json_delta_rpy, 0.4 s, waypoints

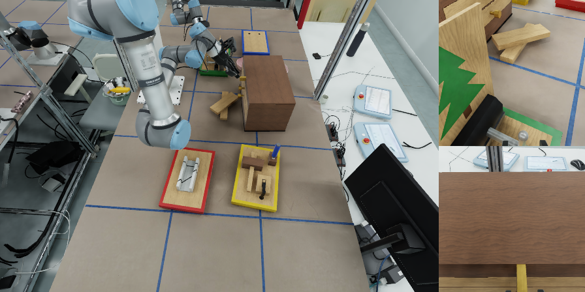R 466 -124 241, 64 5 -76, 7 -100 0, 31. L 265 232 125, 29 -65 -71, -91 -41 0, 36. Camera 415 -1131 1006, -2 57 -82, 100 5 1

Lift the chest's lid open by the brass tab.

{"right": {"position": {"x": 28.6, "y": 2.7, "z": -35.3}, "rotation": {"roll": -0.1, "pitch": 0.1, "yaw": 0.2}, "grip": 0.34}, "left": {"position": {"x": -0.1, "y": 0.1, "z": -0.2}, "rotation": {"roll": -0.1, "pitch": 0.0, "yaw": 0.0}}}
